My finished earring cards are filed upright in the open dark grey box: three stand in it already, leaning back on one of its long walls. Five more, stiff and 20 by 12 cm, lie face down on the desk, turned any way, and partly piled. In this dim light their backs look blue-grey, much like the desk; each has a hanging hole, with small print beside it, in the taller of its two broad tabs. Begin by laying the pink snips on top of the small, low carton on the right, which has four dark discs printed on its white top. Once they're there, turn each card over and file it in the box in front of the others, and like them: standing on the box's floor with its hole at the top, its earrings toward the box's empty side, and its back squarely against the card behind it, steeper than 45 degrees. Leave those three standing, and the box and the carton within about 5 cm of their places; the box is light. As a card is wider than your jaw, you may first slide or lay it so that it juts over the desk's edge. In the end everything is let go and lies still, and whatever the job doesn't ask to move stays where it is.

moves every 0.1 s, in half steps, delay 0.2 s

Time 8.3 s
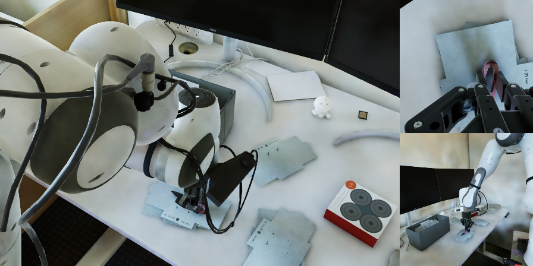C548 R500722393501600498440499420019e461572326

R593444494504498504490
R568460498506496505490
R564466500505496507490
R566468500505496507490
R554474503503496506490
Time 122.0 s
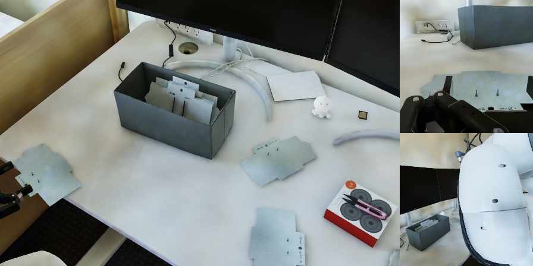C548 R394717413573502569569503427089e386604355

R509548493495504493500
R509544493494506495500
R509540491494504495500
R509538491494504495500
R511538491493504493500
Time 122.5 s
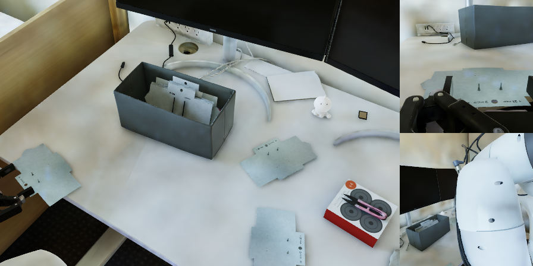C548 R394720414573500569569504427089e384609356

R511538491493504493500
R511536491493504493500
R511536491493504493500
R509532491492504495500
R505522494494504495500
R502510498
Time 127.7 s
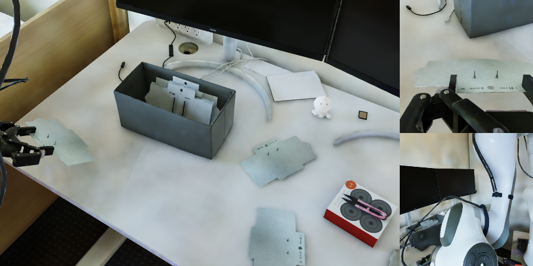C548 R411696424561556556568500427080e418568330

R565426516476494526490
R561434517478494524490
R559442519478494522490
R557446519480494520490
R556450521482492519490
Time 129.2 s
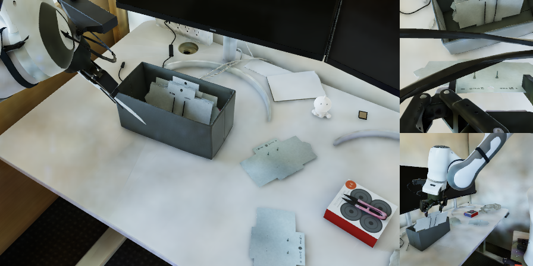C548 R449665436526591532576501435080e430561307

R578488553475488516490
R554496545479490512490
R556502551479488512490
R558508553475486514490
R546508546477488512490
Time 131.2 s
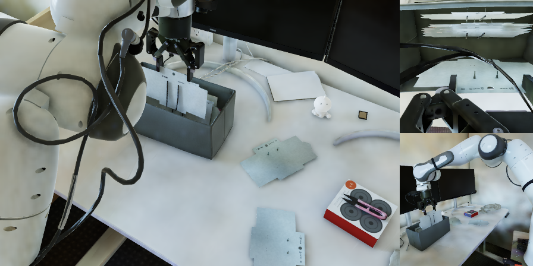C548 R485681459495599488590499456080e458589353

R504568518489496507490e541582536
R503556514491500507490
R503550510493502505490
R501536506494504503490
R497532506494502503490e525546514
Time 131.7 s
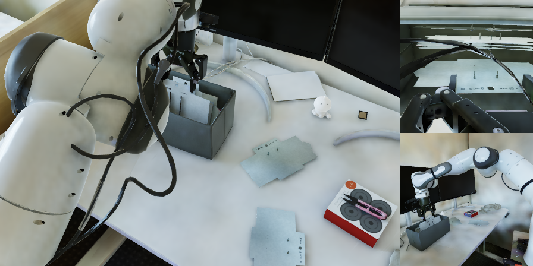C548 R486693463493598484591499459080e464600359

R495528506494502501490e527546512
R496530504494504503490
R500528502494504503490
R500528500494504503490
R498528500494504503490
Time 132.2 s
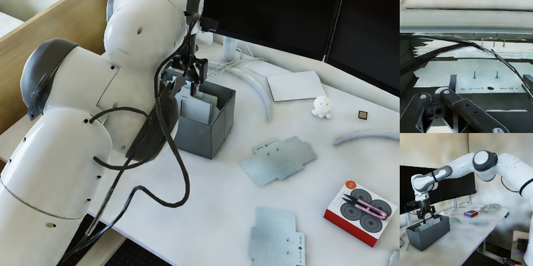C548 R486696464493598483591499459080e468605360

R496526500494504503490e519538508
R496524500494504501490e524540506
R498522498494504503490
R500520498496504504490
R500518496494504503490
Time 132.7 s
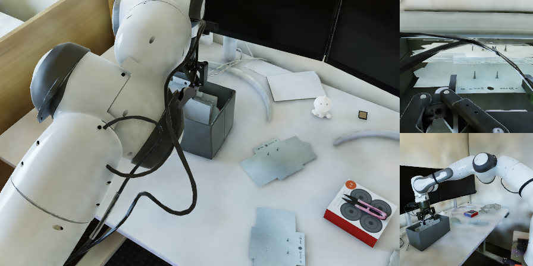C548 R486699464493598483591499459080e470607360

R498514496494504501490
R496514498494504501490
R496512498494504501490
R496512498
R498510500
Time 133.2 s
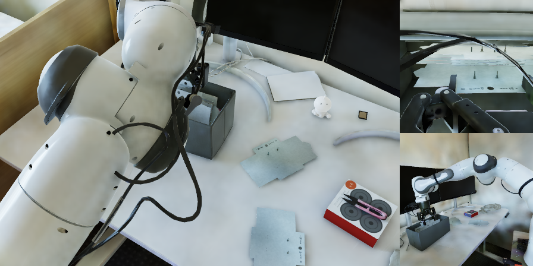C548 R486700464492598483591500459080e472609360

R498506502
hold
hold
R498496502
hold
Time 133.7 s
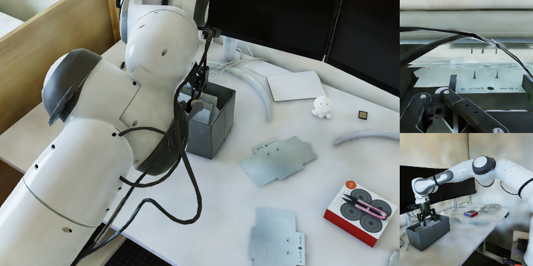C548 R486701464491598481590500457080e472612361

hold
R504500496
R504500496
R504500496
R502500496
R502500496500500500514
R502500496500500500510
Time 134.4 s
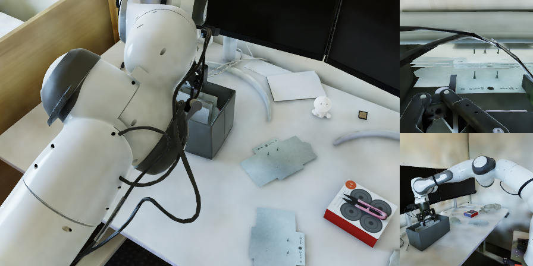C548 R486701464491598481591500458080e471612361

R502500496500500500510
hold
hold
hold
hold
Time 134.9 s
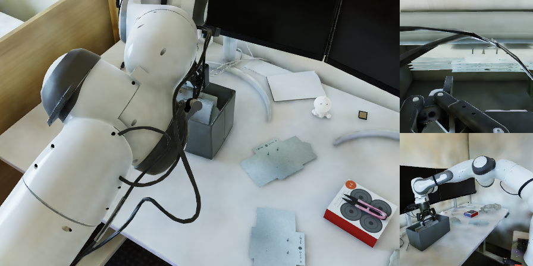C548 R486701464491598481590500457089e471611361

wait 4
R501482492500508500500
R501466486502516500500
R508452479502532498500
R514442473504544498500
R523444472506550499500e525444448
R531450473506554499500e525446446
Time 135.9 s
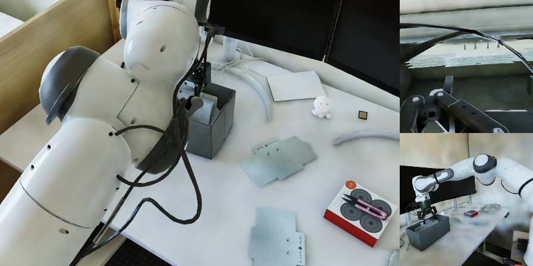C548 R488697462491598482586498449089e472608359

R534460473508556499500
R538470477508556499500
R542478480508556499500
R546482482506554497500
R550488482506554497500
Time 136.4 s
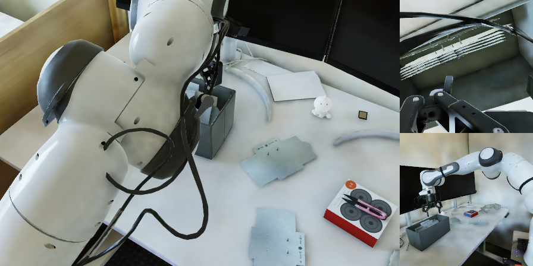C548 R497688457489599488564498423089e476600351

R556492485507556495500
R559500487507556495500
R561504487505556494500
R561512489505556494500
R561516491505556494500
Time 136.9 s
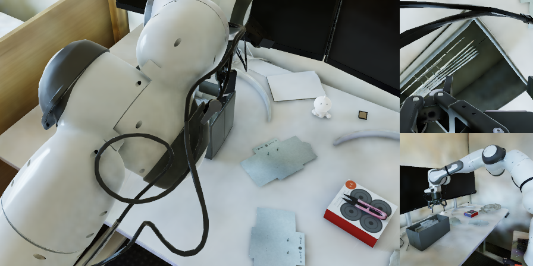C548 R510687452489599494534498406089e479596345

R561524493505556494500
R559528495505556494500
R556534497505556494500
R554538501505554494500
R550546504504554496500
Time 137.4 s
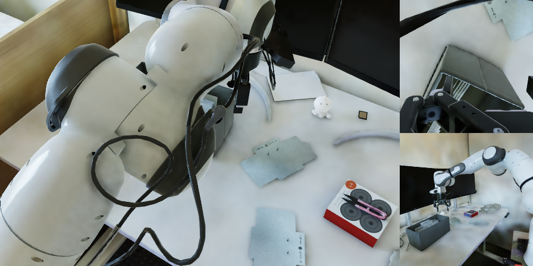C548 R524691448493600498499497400089e481597343

R545552508504556496500
R541560512504556498500
R539566515502556498500
R535572517502554498500
R534572523502554496500
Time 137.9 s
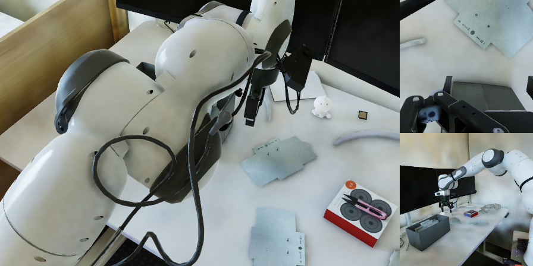C548 R535698444497600499465498406089e483599343

R532574527504554496500
R530576529504556498500
R523576530504552498500
R519572532502546498500
R513564533502538498500
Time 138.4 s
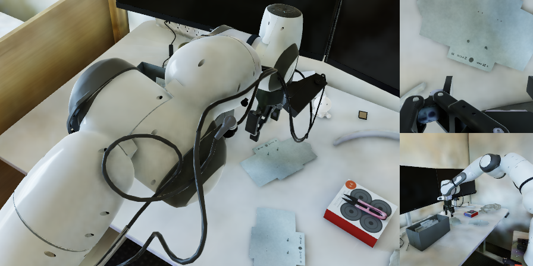C548 R542712441499600499432498426089e485604345

R507546535504526498500
R503538536504522500500
R503534534504518500500
R503532532504516500500
R501534532504514498500
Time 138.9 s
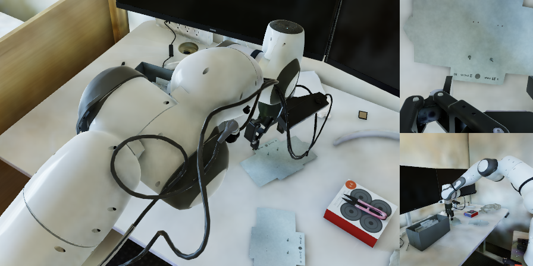C548 R544719440499600498421498439089e486609347

R499536532504514498500
R497536532504512498500
R497530532504508500500
R497528532504506500500
R497526532
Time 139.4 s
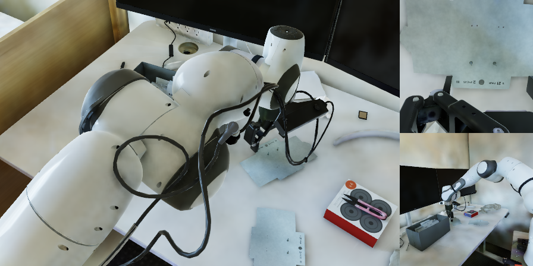C548 R545722440500600498416499446089e486610348

R497522532
R497520532
R497518532
R497516532
R498514528
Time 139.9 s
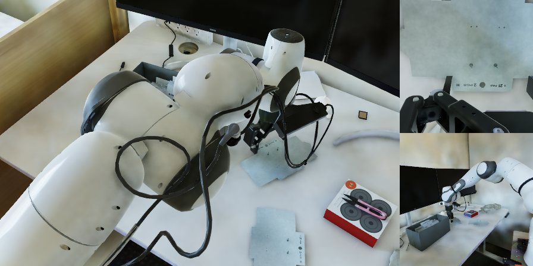C548 R545724440499600498415499447089e486612349

R500510520
R503504510
R504500502
R504496498
R500496496
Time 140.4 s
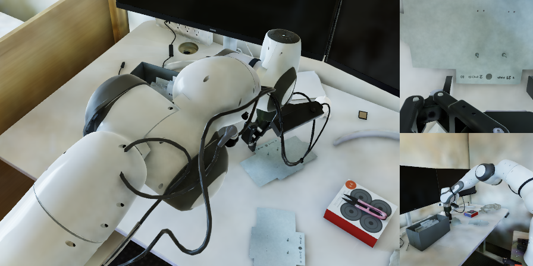C548 R544726445500600500415500447089e486615351

R498496496
R496498496
R496498496
R496498496
R496498496
R496498496
R496498496
R494502495
R492506497498502500500
R492512497
R492518497
R494518497
R496518500
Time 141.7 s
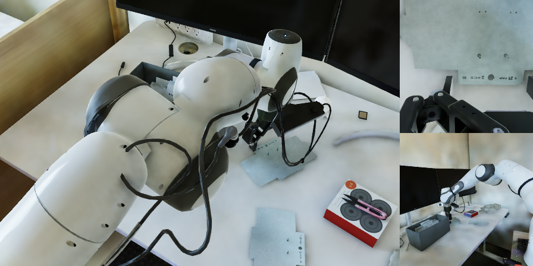C548 R545727445500600500415500448089e486615351

R498518502
R500514502
R502512504
R502508504
R502508504
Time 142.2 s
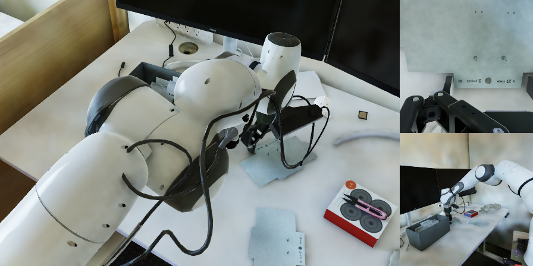C548 R544728444499600499415499448089e486616351

R502506504
R502506504
R502506504
R502506502
R502504502
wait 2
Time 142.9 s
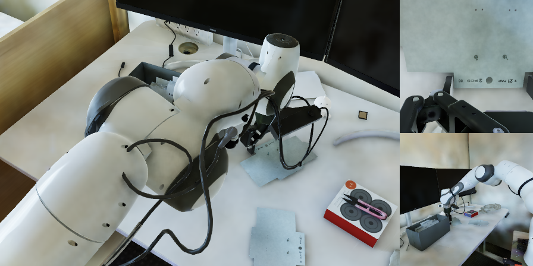C548 R544729444499600500414499449089e486616351

R504498498
R504498498
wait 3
R502498500500500500479
R502498500500500500479
R500500500500500502482
R496506498500500502489
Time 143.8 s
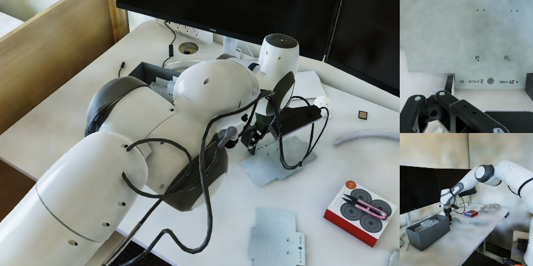C548 R544729445500600500414500448079e486616351

R496506498500500502489
R496504498500500502489
R496504498
R498504498
R498504498
R498504498
R498504498
R498504498
R498504498
R498504498
R498504498
R498504498
R498504498
R498504498
R498504498
R498504498
R498504498
R498504498
R498504498
R489486489500496502490
R480466478500492502490
R459436460500484502490
R443406443500476502490
R432384430500472500490
R425372419500470498490
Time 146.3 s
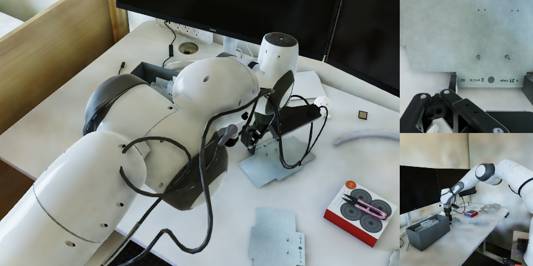C548 R542727443499600499416499446079e485613350

R417374410500468498490
R412382408500468498490
R406390407500468498490
R400396409500470500490
R393404412502470500490
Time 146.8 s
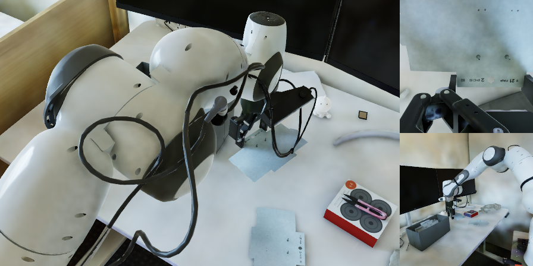C548 R531708434499600499426499433079e479592339

R389408416502470500490
R392422422502470498490
R398432429502472498490
R411446438502476498490
R413456444502476498490
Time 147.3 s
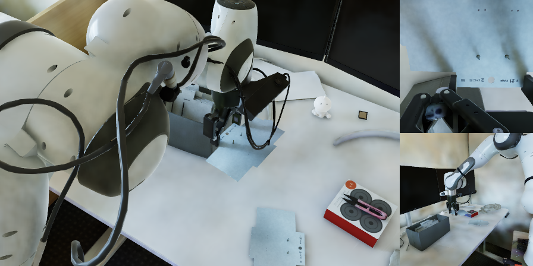C548 R514693423499600498439498421079e467576328

R412464450504474498490
R417470457504476496490
R413476460504474496490
R411480462504474496490
R417482465504474496490
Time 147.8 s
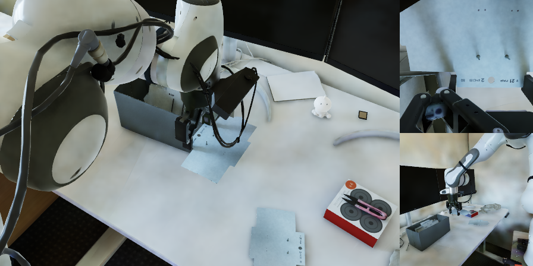C548 R497688417498600498451497413079e453568322

R416488469504474496490
R414494470504472496490
R420496475504474496490
R416502479504472496490
R413504480504470496490
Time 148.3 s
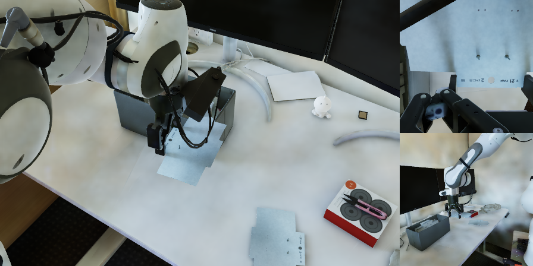C548 R480689412498600498467497406079e441564319

R419506483504472496490
R417508485504472496490
R417512487504470496490
R425512489504474496490
R423516489504472496490
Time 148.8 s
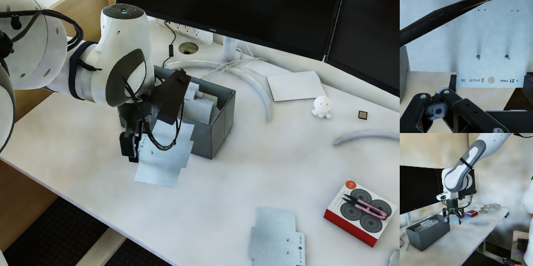C548 R464692411498600497484497401079e434563317

R420518491506470497490
R426518492506472497490
R422520491504472496490
R422522493504470498490
R430522496504472498490
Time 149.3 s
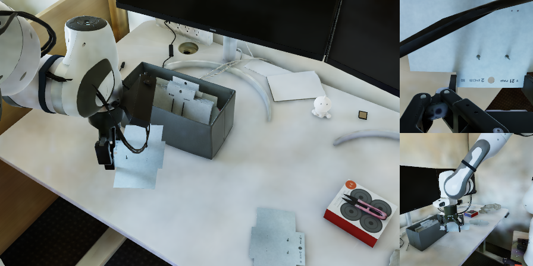C548 R450697410499600498499498400079e431563317

R428526498504470498490
R424532499504468498490
R430534502504470498490
R426538502504470500490
R421540503502470500490
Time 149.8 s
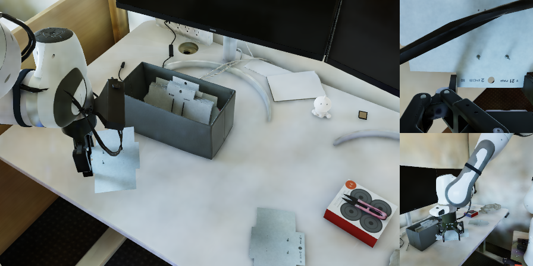C548 R435702409500600498516498401079e430563318

R427538504502474500490
R421540505502472502490
R417542507504472502490
R423538509504474502490
R421540511502474502490
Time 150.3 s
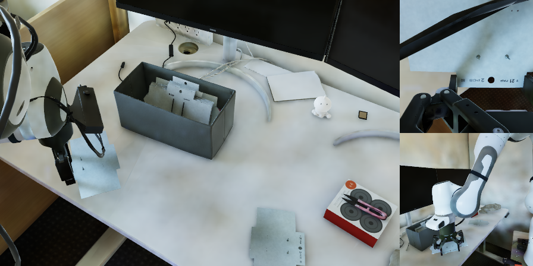C548 R422709408501600498535498406079e435565324

R421542513502472502490
R428538516502476502490
R426540518502476504490
R430540518502476504490
R436538519502478502490
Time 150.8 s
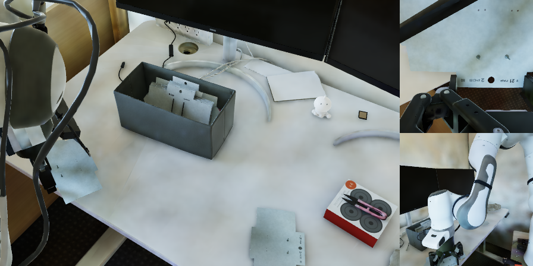C548 R406718407501600499553498415079e440570334

R448530518502482502490
R456526518502486502490
R466520519504488502490
R472516520504490500490
R474514518504492500490
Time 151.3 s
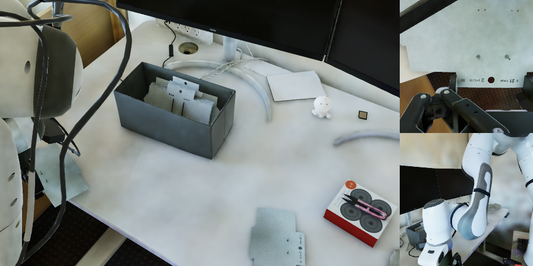C548 R398724407501600498562498422079e441574342

R479510516504494500490
R480508516504494500490
R482508517504494500490
R484506517504496500490
R486506517
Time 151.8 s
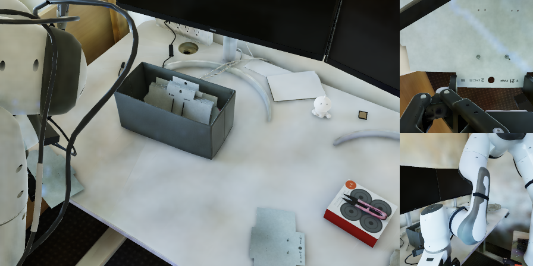C548 R394727407500600498567498426079e441577346

R489506515504498500490
R493502515
R493500515
R493498515
R495498514
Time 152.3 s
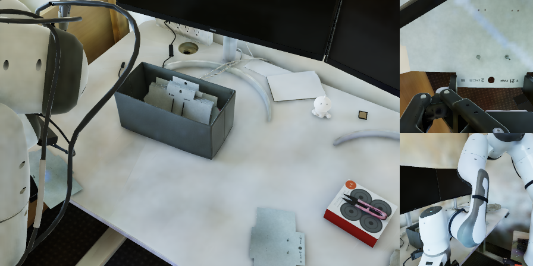C548 R392729408500600498568498426079e441578348

R495498514
R495498514
R495498512
R497498508
R500498504
hold
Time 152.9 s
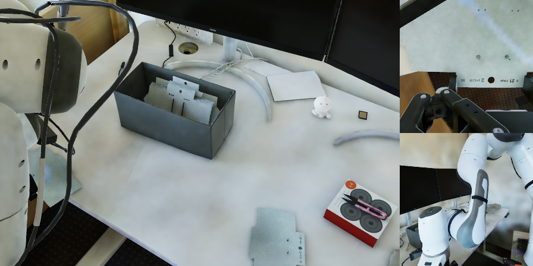C548 R392728409500600499568499427079e441579348

hold
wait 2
R500498500500500500514
R500498500500500500510
R500498500500500500510
hold
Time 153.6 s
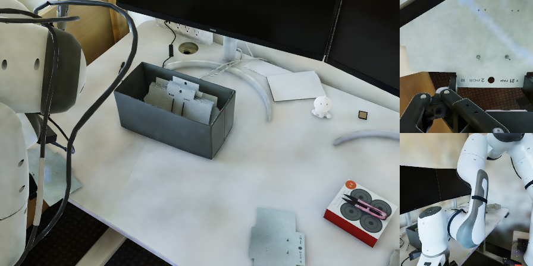C548 R392728409500600500568500426083e440579348

hold
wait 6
R500496498507500493500
R500492498513500485500
R500486498524500474500
R500478496531500467500
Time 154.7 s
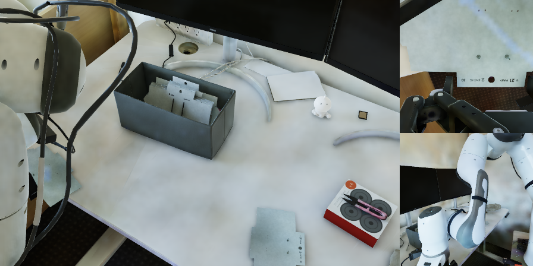C548 R391729410502600501568500426089e438578348

R503474494536500461500
R507472491538500459500
R515474491538502455500
R521478494538504455500
R520480498538504457500
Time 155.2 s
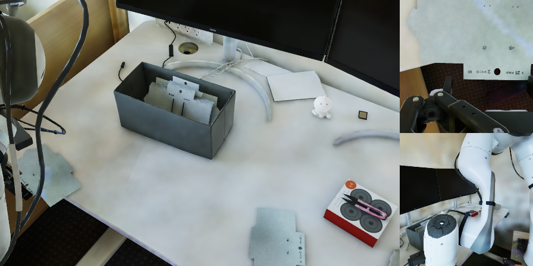C548 R389727410520596520569500427089e428576346

R520484500538502457500
R520484502538502457500
R518490502538502459500
R514496501538502459500
R514502503536502459500
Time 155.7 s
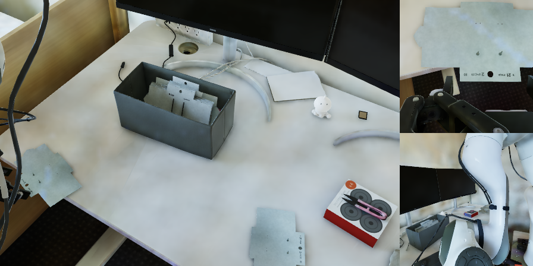C548 R391723410545579541568500427089e417576344

R511506507536502459500
R511508511536502459500
R511510513536502459500
R511512513534502459500
R511514513534502459500
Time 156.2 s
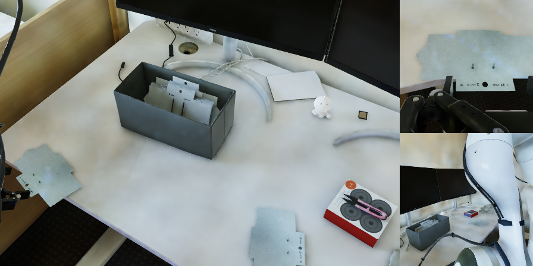C548 R393720410562553557568501426089e407582347

R511514513534502457500
R511514513534502459500
R511516511534502459500
R511516511529502464500
R509516509525502468500
